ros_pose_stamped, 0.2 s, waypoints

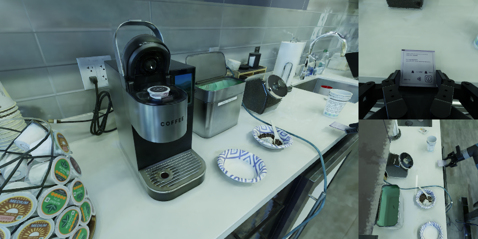R 463 -319 45, 76 6 -64, 7 -100 0, 57. Camera 332 640 435, 73 -47 -49, -54 -84 1
pose: {position: {x: 0.4628, y: -0.3186, z: 0.0455}, orientation: {x: -0.906, y: -0.033, z: -0.422, w: 0.017}}
gripper: {position: 0.0572}

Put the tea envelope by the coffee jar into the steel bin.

pose: {position: {x: 0.4616, y: -0.3195, z: 0.0512}, orientation: {x: -0.906, y: -0.035, z: -0.422, w: 0.016}}
gripper: {position: 0.0173}
